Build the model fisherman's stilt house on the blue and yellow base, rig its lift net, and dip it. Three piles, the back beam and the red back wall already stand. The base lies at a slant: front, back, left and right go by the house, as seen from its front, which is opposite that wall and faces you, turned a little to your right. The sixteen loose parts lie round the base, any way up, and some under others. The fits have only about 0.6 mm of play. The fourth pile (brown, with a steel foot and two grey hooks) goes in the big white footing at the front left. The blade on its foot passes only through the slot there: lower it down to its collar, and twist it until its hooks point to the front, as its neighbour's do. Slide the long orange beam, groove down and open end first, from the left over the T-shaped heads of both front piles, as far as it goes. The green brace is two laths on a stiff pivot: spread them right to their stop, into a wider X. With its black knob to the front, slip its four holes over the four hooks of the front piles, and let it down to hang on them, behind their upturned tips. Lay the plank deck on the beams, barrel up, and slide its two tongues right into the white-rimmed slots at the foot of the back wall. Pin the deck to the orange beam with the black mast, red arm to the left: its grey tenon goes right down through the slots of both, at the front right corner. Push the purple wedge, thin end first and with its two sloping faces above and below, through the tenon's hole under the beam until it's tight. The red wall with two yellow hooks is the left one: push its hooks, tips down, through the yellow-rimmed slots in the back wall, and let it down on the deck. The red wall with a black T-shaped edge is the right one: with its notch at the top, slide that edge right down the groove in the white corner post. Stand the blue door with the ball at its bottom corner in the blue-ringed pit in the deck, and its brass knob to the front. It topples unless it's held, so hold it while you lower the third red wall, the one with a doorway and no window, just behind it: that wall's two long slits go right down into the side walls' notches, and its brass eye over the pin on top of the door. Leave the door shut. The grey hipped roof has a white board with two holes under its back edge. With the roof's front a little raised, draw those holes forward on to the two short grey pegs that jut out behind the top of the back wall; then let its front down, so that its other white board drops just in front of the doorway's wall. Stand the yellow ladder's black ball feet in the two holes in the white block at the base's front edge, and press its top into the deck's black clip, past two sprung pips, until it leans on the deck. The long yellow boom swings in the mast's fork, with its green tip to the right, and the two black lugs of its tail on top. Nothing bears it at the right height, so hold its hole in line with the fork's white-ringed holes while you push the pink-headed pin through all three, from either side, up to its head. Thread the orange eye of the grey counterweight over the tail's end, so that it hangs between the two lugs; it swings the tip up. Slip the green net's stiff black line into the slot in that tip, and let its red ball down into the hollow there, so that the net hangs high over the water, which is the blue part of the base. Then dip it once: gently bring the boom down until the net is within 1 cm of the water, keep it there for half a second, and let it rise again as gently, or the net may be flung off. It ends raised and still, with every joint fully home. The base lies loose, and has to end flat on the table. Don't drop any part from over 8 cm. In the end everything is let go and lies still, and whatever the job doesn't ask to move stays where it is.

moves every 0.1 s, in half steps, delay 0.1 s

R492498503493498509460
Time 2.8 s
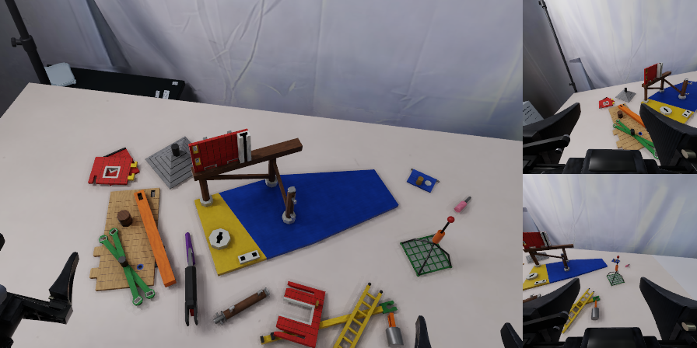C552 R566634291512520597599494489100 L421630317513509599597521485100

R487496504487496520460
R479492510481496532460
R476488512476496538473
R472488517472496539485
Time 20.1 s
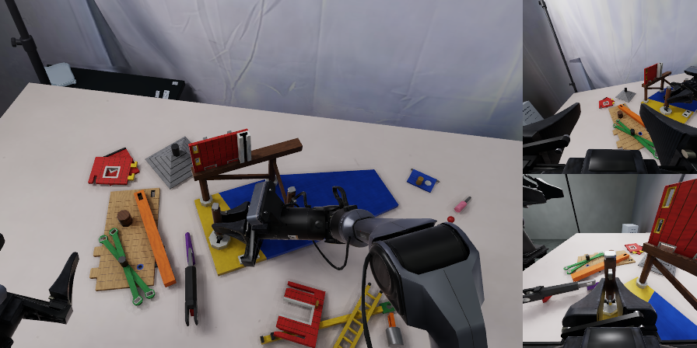C552 R478665346405526517518500598015 L421630317513509599597521485100

R500518498
R500516500
R500510500
hold
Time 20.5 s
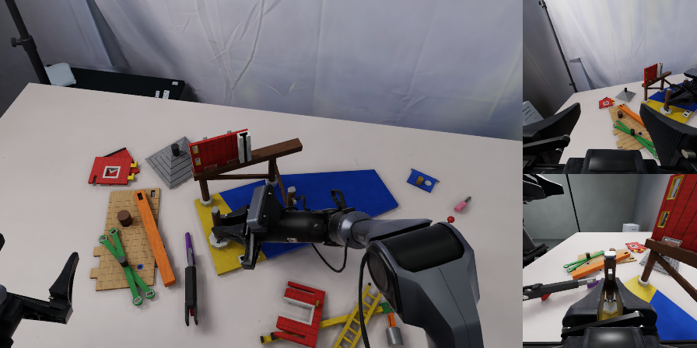C552 R478667346405526516517500599015 L421630317513509599597521485100

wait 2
R500508500
R502514498501498496490
R502512498
R502512502500500498490
R505516505
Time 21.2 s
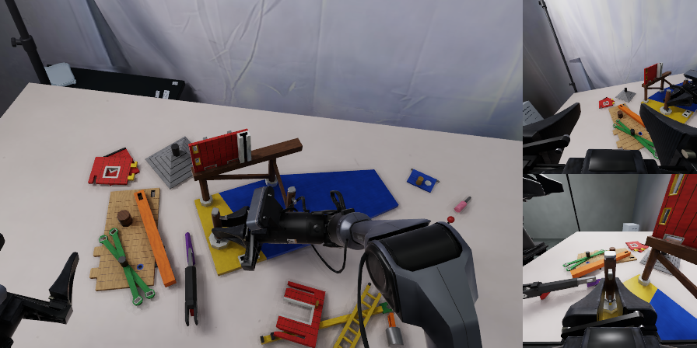C552 R477668346405526516517500599015 L421630317513509599597521485100

R505516505500502500490
R507510503
R507506503
R507506503
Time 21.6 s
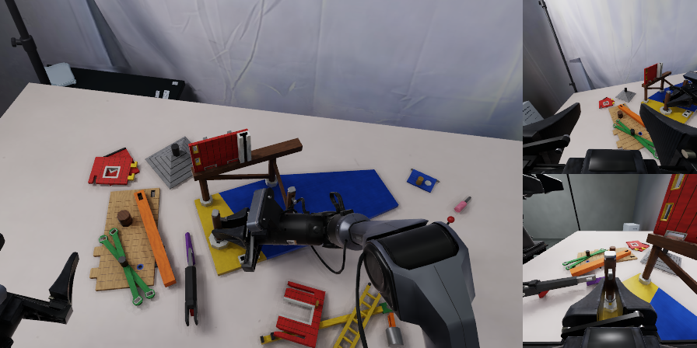C552 R477669346405526516517500599015 L421630317513509599597521485100

R507506503
R507506503
R505506503
R505506503
R505506503
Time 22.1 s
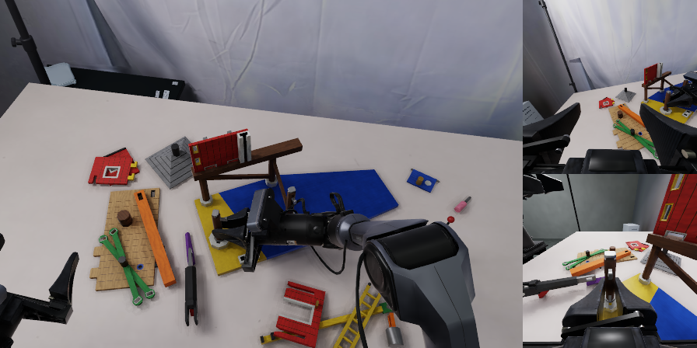C552 R477669346405525516517500599015 L421630317513509599597521485100

R505506503
R505504503
R505504503
R505504503
R505504503
R504504501
R505504503
R502504502
R502504502
R502504502
R502504502
R502504502
R502504502
R502504502
R500504500500506498490
R498504498500512498490
R498502498500518498490
R498502498500520498490
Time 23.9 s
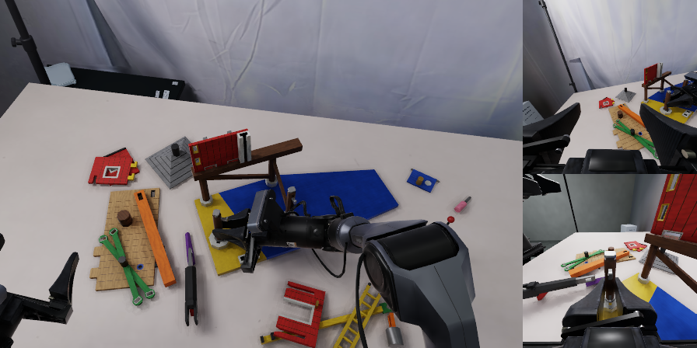C552 R478669346405524520521500598015 L421630317513509599597521485100

R498502498500520498490
R498500498500520498490
R498502498500520498490
R496502499500520498490
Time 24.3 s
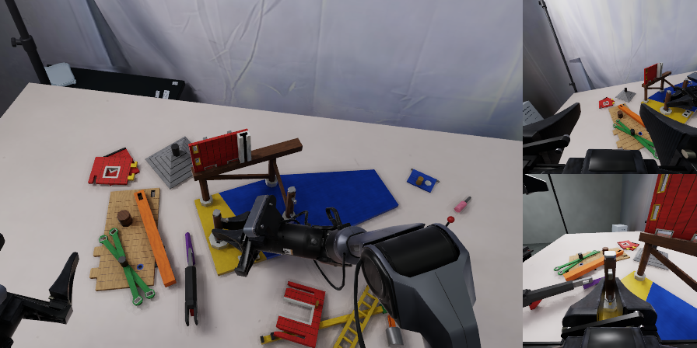C552 R478669346408524530531501595015 L421630317513509599597521485100

R496502499500512498490
R497502496499506496490
R495500497
R495502497
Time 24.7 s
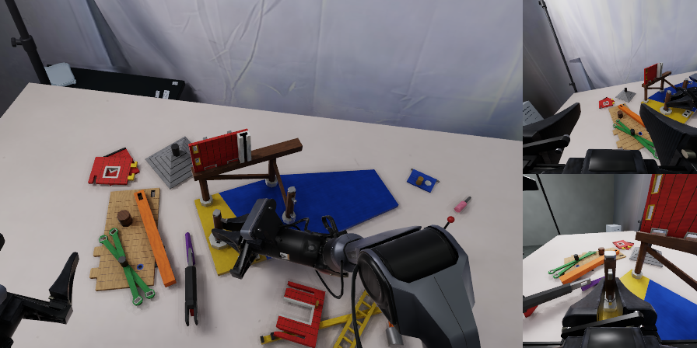C552 R478669346410524537538501592015 L421630317513509599597521485100

R497502496
R497502496
R497500496
R497500496
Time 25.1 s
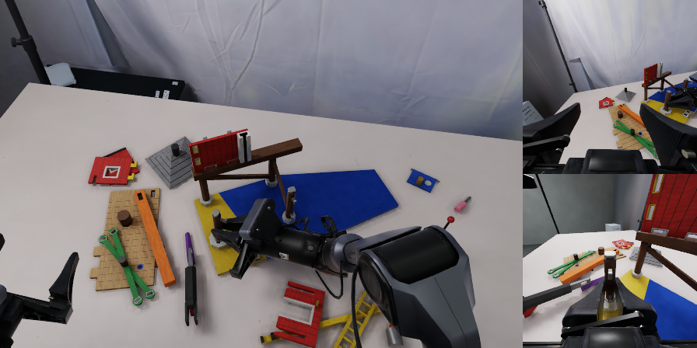C552 R478669346411525538539500592015 L421630317513509599597521485100

hold
hold
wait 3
R498500498500510502490
R498500498500520502490
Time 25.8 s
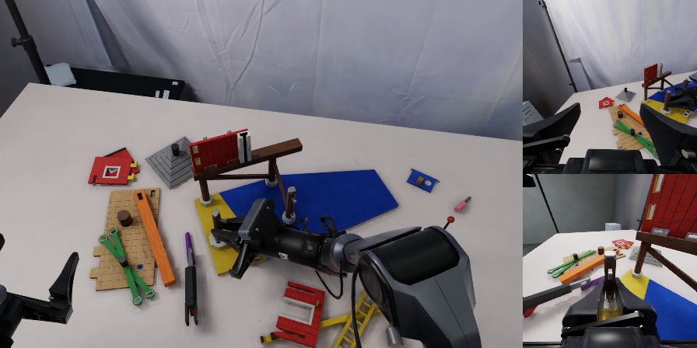C552 R478669346411525538540500592015 L421630317513509599597521485100

R500500500500530502490
R500500500500534502490
R500500500500536500490
R500500500500536500490
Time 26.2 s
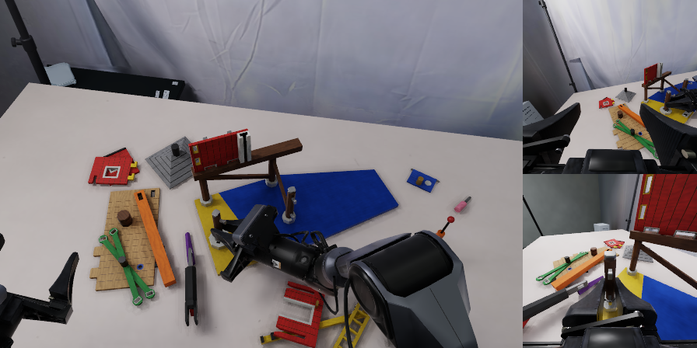C552 R478669347419525552554500584015 L421630317513509599597521485100

R500498500500536502490
R500498502500538502490
R500498502500538502490
R500498500500538502490
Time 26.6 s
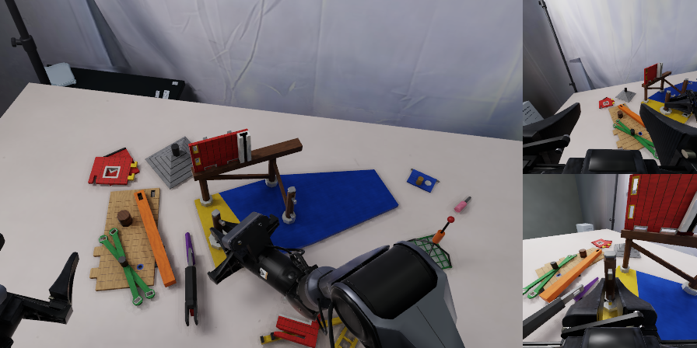C552 R478669347430525566569500573015 L421630317513509599597521485100

R500500500500538502490
R500502502500538502490
R500502500500538502490
R500502502500538502490
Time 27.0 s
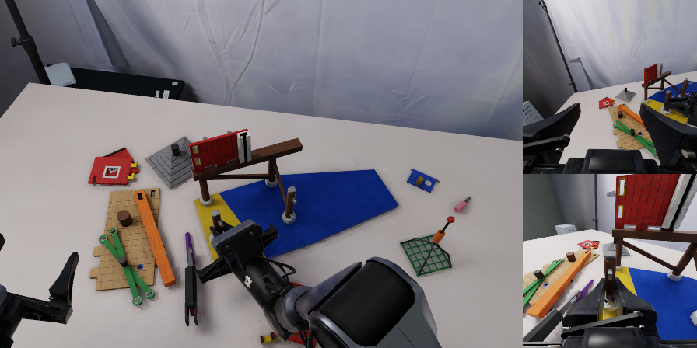C552 R479669348448525581584500554015 L421630317513509599597521485100

R500500502500536502490
R500498502500532502490
R500500500502522502490
R498498500502512502490
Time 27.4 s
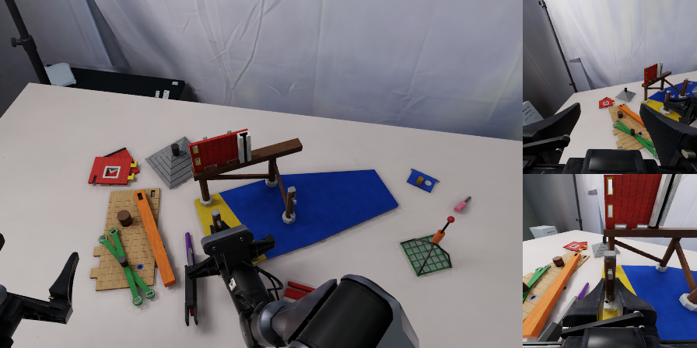C552 R479669348464526589593500538015 L421630317513509599597521485100

hold
hold
hold
hold
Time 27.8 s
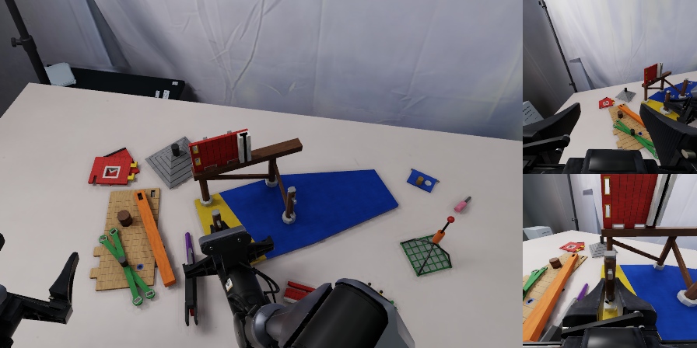C552 R479669348467526590594501535015 L421630317513509599597521485100

hold
hold
hold
hold
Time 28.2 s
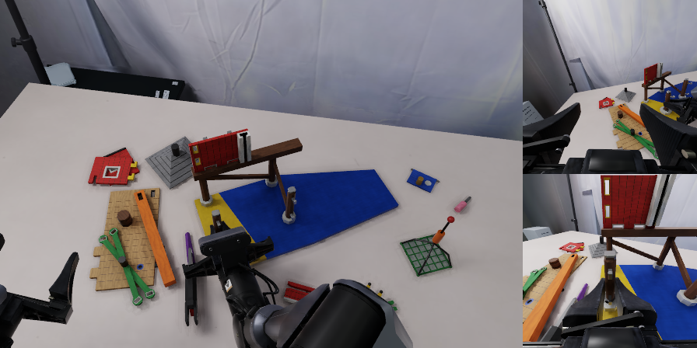C552 R479669348467526591594500534015 L421630317513509599597521485100

hold
hold
R498498500500498500514 L500500500500500500460
R498496500500500500513 L500500500500500500460
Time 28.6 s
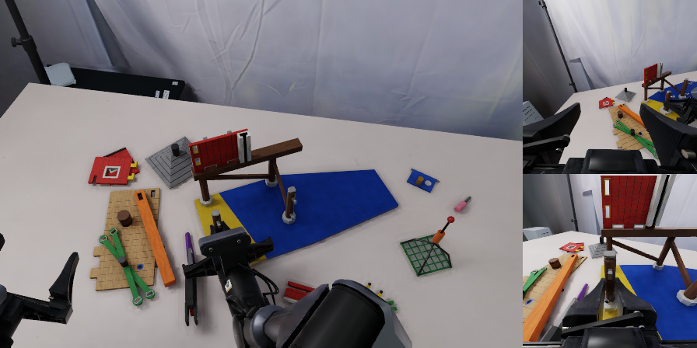C552 R479669348467525591594500534015 L421630317513509599597521485093

R500498500500500500510 L500500500500500500460
R500486502 L500500500500500500471
R501478494 L500500502495500497484
R506478485 L502502502493500495495
